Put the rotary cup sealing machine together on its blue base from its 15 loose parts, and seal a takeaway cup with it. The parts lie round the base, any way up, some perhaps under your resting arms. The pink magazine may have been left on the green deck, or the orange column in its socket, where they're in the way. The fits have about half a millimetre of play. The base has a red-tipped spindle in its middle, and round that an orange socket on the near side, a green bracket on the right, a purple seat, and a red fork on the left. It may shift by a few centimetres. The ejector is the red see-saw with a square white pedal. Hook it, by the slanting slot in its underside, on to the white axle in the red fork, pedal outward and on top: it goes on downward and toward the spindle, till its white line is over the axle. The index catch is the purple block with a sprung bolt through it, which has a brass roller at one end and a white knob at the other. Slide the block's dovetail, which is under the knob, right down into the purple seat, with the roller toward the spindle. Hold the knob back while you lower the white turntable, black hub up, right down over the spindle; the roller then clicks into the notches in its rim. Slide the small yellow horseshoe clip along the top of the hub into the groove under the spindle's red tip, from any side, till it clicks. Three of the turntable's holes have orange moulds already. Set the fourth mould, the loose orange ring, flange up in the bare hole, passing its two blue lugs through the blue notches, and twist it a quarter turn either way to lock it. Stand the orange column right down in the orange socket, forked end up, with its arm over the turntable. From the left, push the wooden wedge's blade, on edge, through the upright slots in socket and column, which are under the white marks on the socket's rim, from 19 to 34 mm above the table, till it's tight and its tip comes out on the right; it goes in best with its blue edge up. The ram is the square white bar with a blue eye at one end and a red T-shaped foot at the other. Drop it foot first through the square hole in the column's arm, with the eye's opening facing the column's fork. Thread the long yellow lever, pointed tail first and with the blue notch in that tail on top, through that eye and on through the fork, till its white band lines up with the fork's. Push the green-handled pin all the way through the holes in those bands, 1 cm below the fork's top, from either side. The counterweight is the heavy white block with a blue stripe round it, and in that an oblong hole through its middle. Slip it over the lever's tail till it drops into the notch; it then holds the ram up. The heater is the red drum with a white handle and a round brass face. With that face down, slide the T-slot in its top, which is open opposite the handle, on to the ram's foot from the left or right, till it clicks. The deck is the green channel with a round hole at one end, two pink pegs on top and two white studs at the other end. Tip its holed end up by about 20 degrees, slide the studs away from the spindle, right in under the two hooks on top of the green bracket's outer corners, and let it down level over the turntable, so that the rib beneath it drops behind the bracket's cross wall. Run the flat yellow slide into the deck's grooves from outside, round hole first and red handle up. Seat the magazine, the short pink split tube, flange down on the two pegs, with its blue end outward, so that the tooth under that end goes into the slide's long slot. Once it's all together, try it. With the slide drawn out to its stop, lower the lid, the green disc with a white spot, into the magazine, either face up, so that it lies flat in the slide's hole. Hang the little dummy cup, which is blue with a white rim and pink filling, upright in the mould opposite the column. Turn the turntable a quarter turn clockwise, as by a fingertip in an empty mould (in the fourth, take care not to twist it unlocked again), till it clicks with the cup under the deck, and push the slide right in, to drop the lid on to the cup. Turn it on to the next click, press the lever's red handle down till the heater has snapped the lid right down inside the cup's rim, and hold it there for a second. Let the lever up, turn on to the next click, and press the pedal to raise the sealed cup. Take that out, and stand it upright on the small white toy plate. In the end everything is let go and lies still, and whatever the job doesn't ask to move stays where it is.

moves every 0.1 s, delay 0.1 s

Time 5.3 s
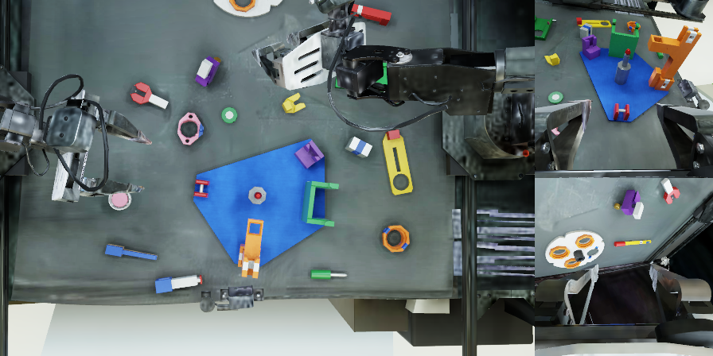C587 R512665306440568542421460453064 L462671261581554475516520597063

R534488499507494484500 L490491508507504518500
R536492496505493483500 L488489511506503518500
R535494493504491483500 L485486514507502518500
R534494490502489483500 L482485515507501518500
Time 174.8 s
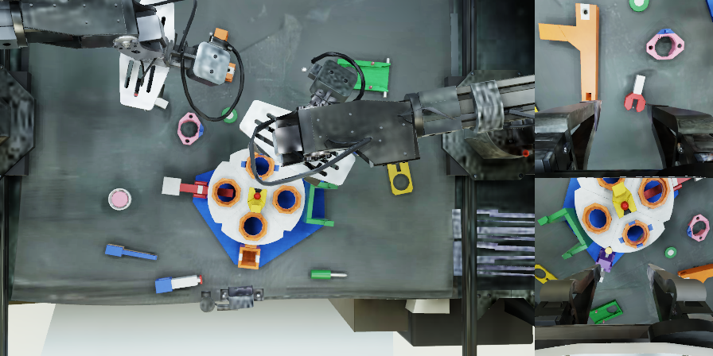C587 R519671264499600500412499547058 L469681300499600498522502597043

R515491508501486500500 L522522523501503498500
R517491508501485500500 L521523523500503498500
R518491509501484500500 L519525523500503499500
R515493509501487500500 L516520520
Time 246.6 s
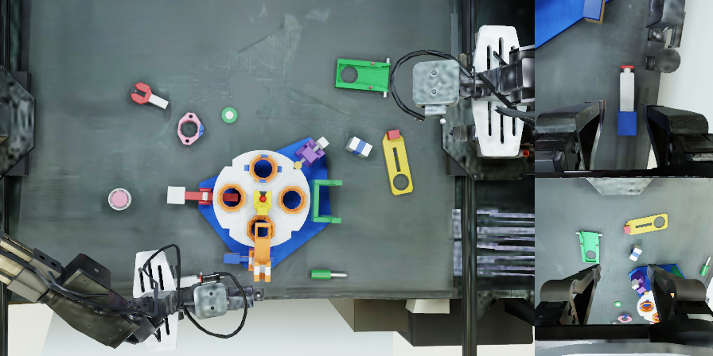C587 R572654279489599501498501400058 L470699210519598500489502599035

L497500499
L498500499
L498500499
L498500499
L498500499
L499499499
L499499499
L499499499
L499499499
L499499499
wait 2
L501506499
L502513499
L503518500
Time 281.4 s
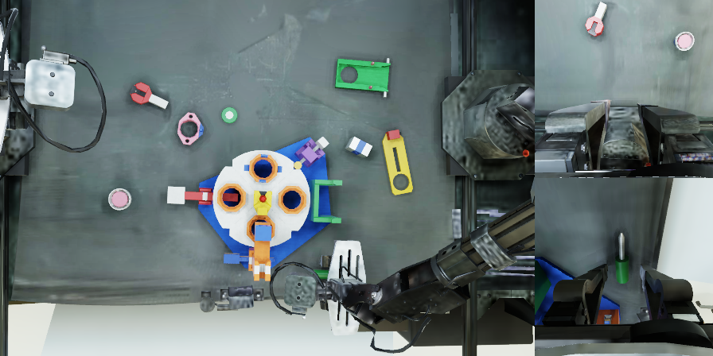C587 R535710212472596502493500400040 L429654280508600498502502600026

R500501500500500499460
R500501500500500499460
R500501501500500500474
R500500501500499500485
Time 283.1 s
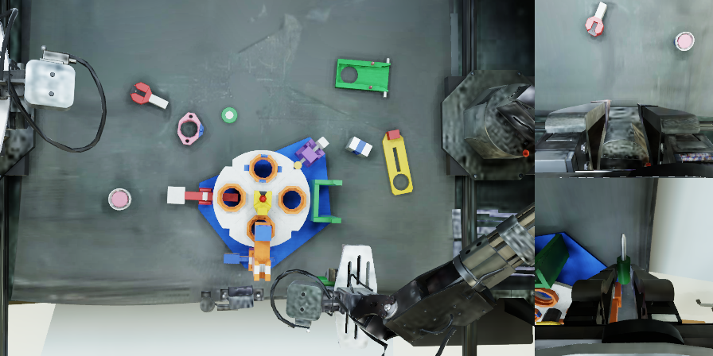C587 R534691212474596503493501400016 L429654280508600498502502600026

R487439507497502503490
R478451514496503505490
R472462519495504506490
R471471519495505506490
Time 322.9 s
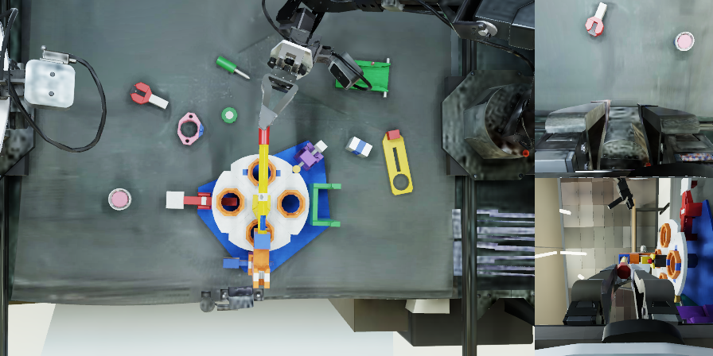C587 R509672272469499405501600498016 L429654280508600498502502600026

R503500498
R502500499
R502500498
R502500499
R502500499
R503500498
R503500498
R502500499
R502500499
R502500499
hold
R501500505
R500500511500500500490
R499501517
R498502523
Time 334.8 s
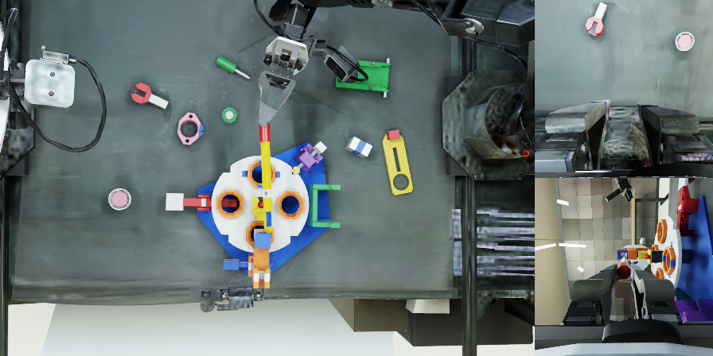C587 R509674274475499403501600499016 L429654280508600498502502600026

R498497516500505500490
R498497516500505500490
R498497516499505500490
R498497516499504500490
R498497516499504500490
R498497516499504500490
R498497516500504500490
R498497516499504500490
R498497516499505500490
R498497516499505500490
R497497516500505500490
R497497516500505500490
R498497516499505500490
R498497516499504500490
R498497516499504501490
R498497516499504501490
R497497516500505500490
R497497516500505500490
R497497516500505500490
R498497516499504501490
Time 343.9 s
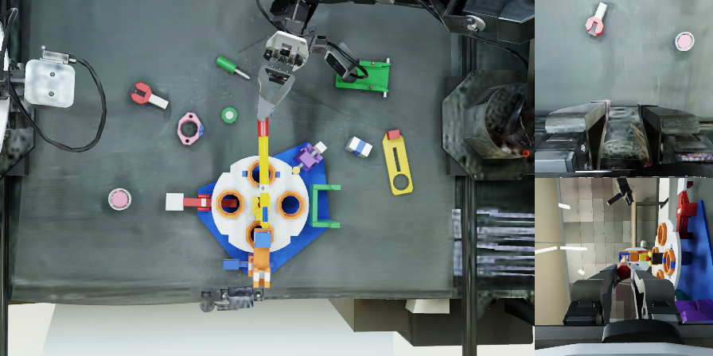C587 R509673276473499404502600498016 L429654280508600498502502600026

R496496502
R497497500
R498497500
R498497498
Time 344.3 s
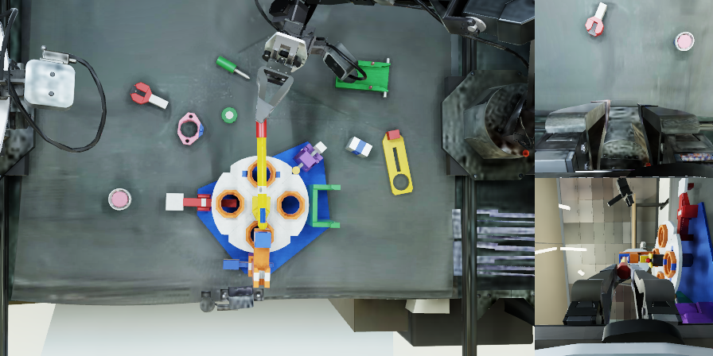C587 R508673275472499404501600499016 L429654280508600498502502600026

R499498497
R499498496
R499499495
R499499495
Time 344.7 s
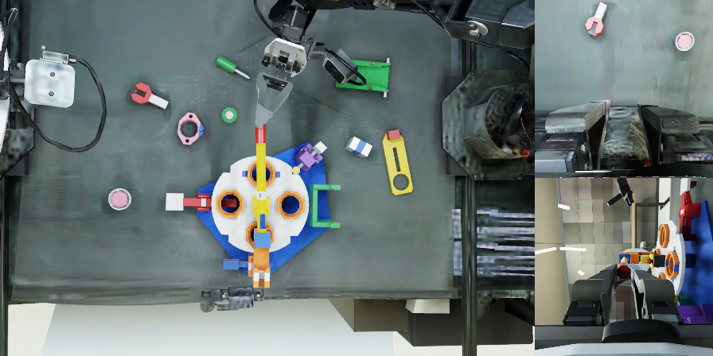C587 R508672273472499404502600498016 L429654280508600498502502600026

R499499497
R499499498
R499499498
R499499498
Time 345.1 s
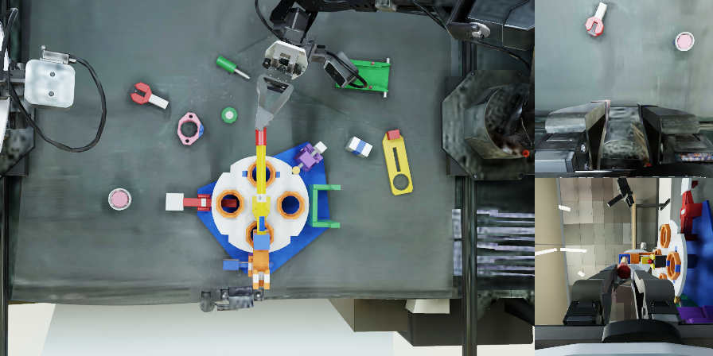C587 R508672272471499404501600499016 L429654280508600498502502600026

R498500498
R499499498
R499499498
hold
R499500498
R499500498
R500500498
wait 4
R499500496
R500500492
R500500492
R500500493
R501500493
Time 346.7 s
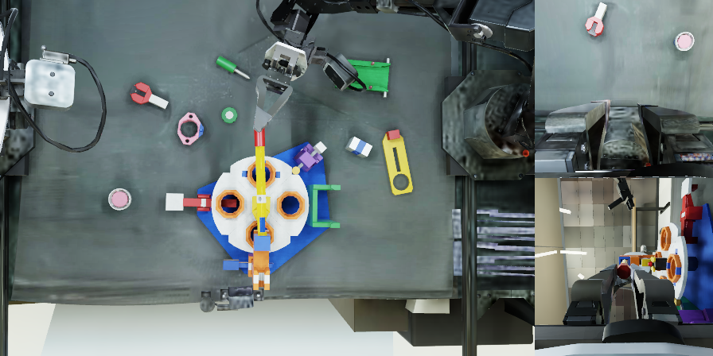C587 R507672272469499405501600498017 L429654280508600498502502600026

R501500493
R502500494
R502500494
R502500494
R502500494
R502500494
R502501494
R502500494
R502501494
R502501494
R502501494
R501500499
R501501505500499500490
R501500512500501500490
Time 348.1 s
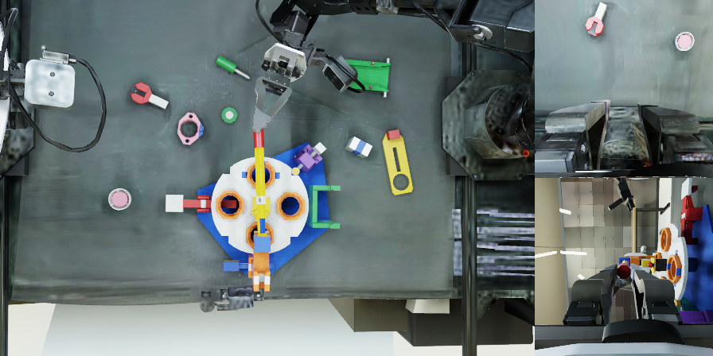C587 R507672272469499405501600498016 L429654280508600498502502600026

R501501518500502500490
R502501523500504500490
R502501527500505500490
R502501527500505500490
R501501527499506500490
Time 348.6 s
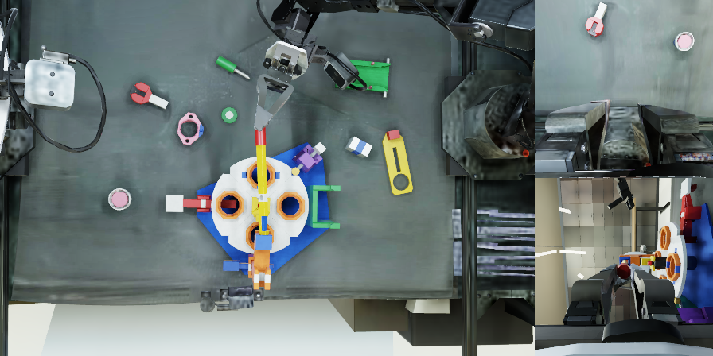C587 R508672273470499405501600499016 L429654280508600498502502600026

R501501525499506500490
R502501524499506500490
R502501519500506500490
R501501514500506500490
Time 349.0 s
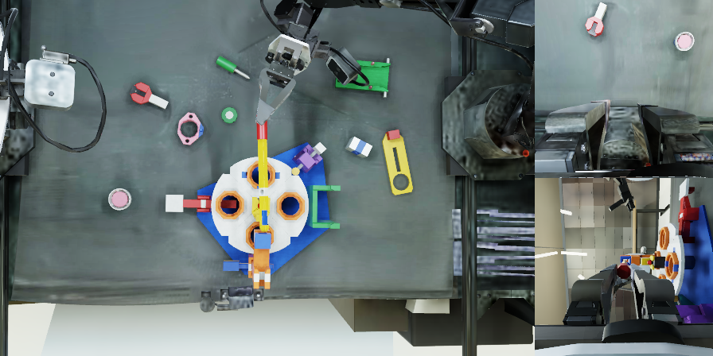C587 R508672275468498405501600498016 L429654280508600498502502600026

R500500511500505500490
R500499512500504500490
R499499513500504500490
R499499514500504500490
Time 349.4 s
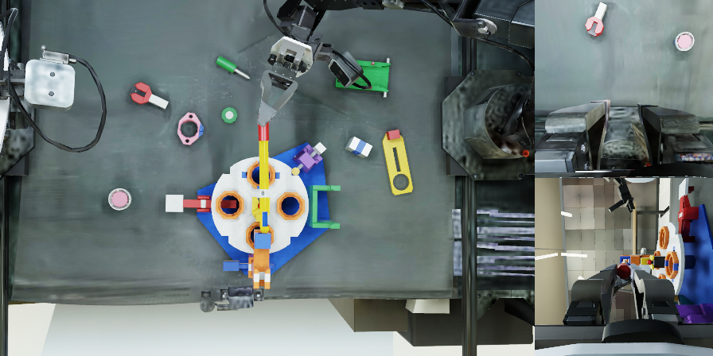C587 R509672274467498405500600498016 L429654280508600498502502600026

R499499515500504500490
R499499515500504500490
R499499516500504500490
R499500516500504500490
R499500514500504500490
R499500514500504500490
R499500513500504500490
R499500513500504500490
R499500513500503500490
R499499513500503500490
R499499513500503500490
R499499513500503500490
R499500513500503500490
R499499513500503500490
R499499513500503500490
R499500513500503500490
R499499513500503500490
R499499513500503500490
R499499513500503500490
R499499513500503500490
R499499513500503500490
R499499513500503500490
R499500513500503500490
R499500513500503500490
R499499513500503500490
R499499513500503500490
R499499513500503500490
R499499513500503500490
R499499513500503500490
R499499511
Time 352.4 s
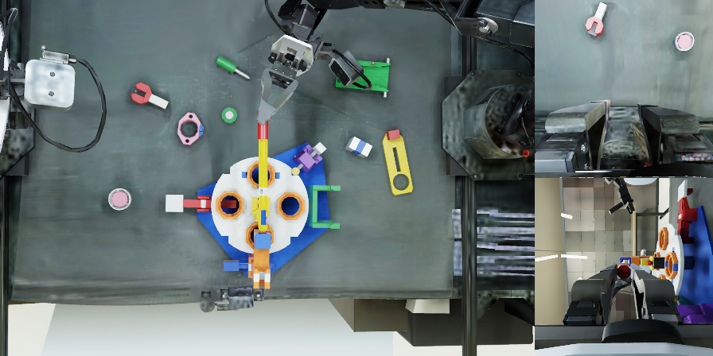C587 R508672275466498406501600498016 L429654280508600498502502600026

R500499506
R500499503
hold
hold
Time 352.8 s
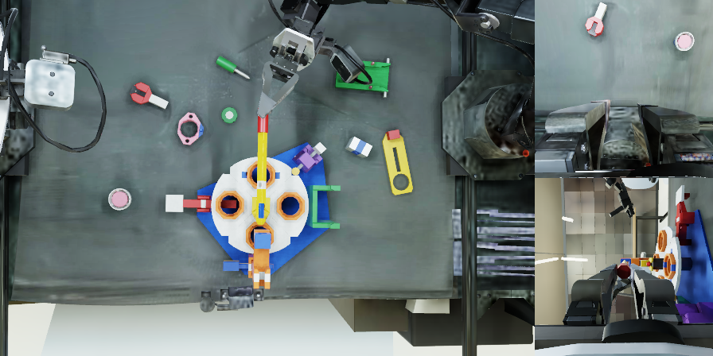C587 R508672277464498407501600498016 L429654280508600498502502600026

R499499499
R498499497
R498500496
R498500494
R498500493
R499500491
R500500490
R500501491
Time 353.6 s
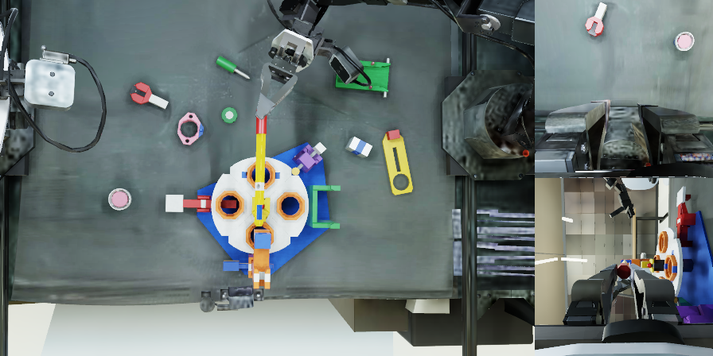C587 R508671276464498407500600498016 L429654280508600498502502600026

R500501489
R501502488
R501502486
R501502487
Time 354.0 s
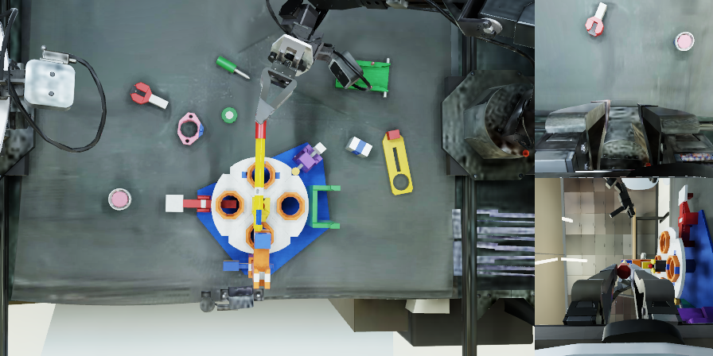C587 R508671274464499407501600498016 L429654280508600498502502600026

R501502487
R501502489
R501502490
R501502491
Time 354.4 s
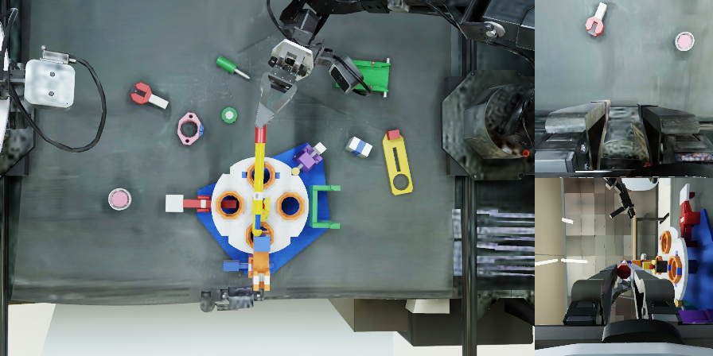C587 R507671273463498407500600498016 L429654280508600498502502600026

R501502490
R501502490
R502503491
R502503491
R501503491
R501503491
R501502491
R501502491
R501502491
R501503491
R501502491
R501502496
R501502501
R500501507500499500490
R500502512
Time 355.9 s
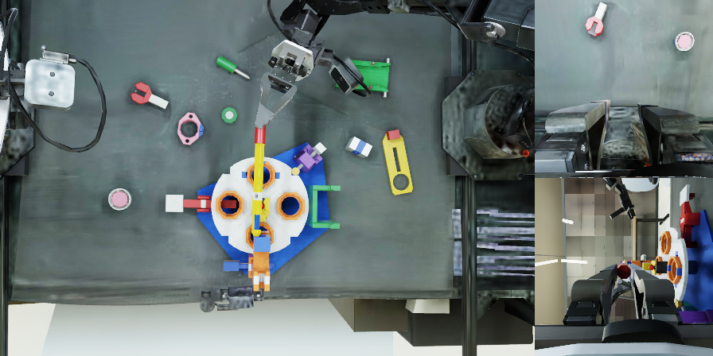C587 R507671273463498407500600498016 L429654280508600498502502600026

R501505516
R500507520
R500507520
R500505517
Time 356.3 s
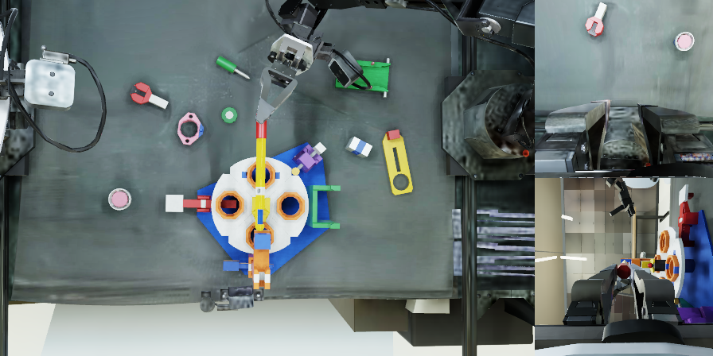C587 R508672276465498407499600499016 L429654280508600498502502600026

R500505513499500498490
R500505511
R500505507
R500504504
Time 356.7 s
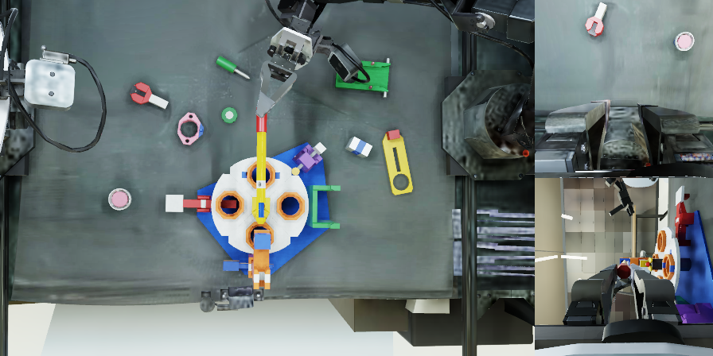C587 R508672278465498406500600498016 L429654280508600498502502600026

R501503500
R501503499
R501503501
R501502502
R500501503
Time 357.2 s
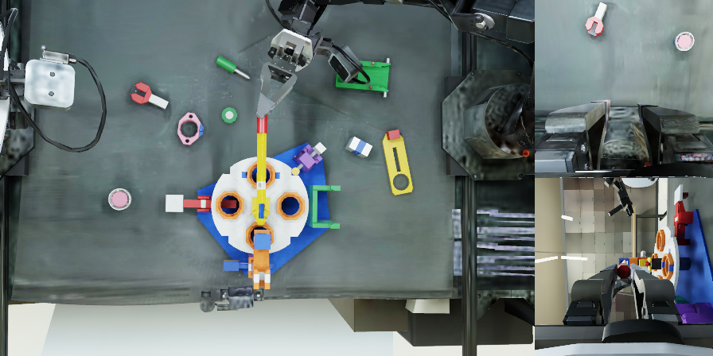C587 R508673277465498406501600498016 L429654280508600498502502600026

R500501503
R500501503
R500501503
R500501503
R500501502
R500501502
R501502502
R501502502
R501502501
R501501502
hold
R500501502
hold
R500500500
R500499498
R500499497
R499499496
R499498495
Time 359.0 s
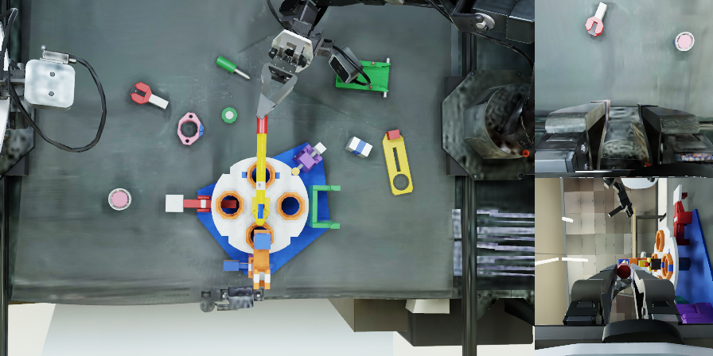C587 R508673277464498407501600498016 L429654280508600498502502600026

R500498493
R500498493
R500498494
R500498493
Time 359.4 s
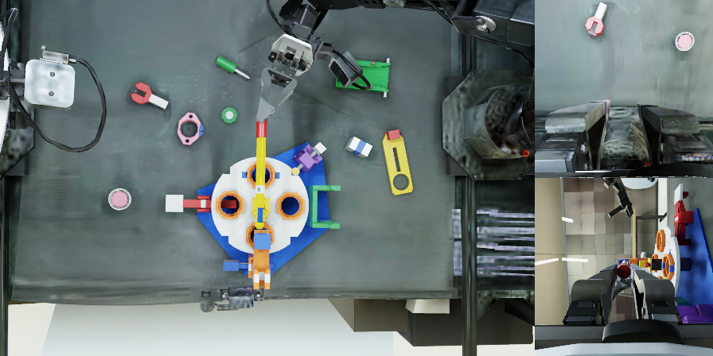C587 R508673275464498407501600498016 L429654280508600498502502600026

R500498492
R500498490
R499499490
R499499490
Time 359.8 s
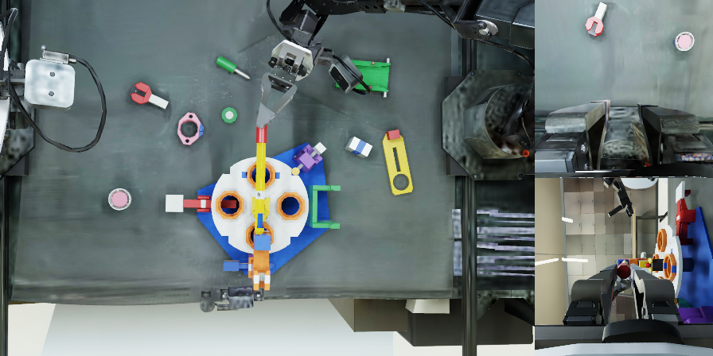C587 R508673273464498407501600498016 L429654280508600498502502600026

R500499491
R500498491
R500498491
R500499491
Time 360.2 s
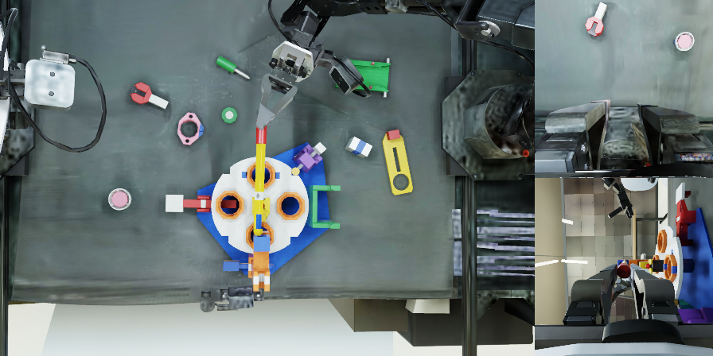C587 R508673273462498407501600498016 L429654280508600498502502600026

R500499491
R500499491
R500499491
R500499491
R500499491
R500499491
R500499491
R500499491
R500499491
R500500491
R500499491
R500499496
R500499501500499500490
R500500507
R500500512
R501500516
R501501518
R500501519
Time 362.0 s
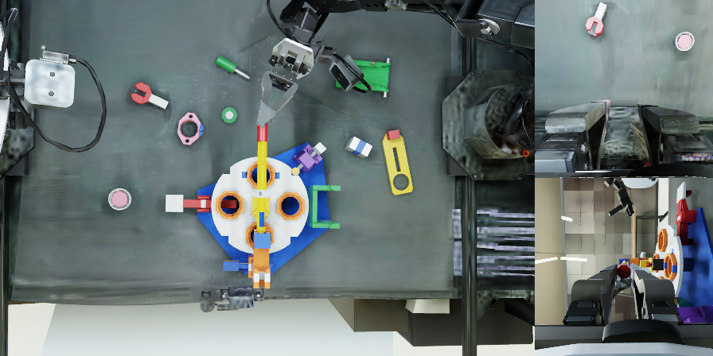C587 R508673275464499407500600498016 L429654280508600498502502600026

R500501517
R500501514499500500490
R501501511
R500501506
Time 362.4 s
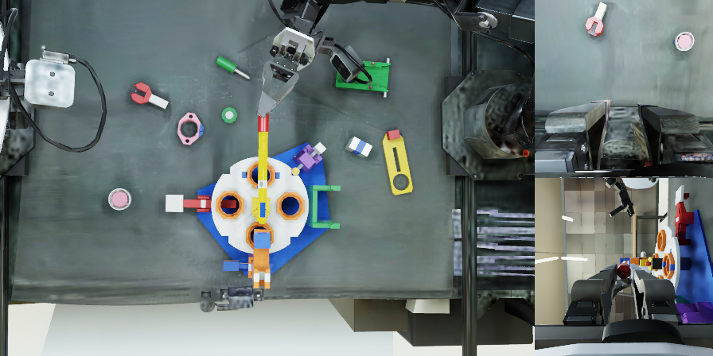C587 R509672278465498407500600498016 L429654280508600498502502600026

R500501502
R500500499
hold
hold
hold
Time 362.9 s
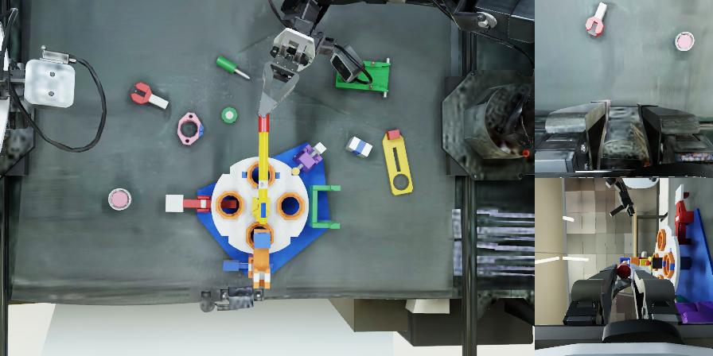C587 R509673277464498407501600497016 L429654280508600498502502600026

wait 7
R499500500
R499500498499501500490
R499499496
R499500494
R499500494
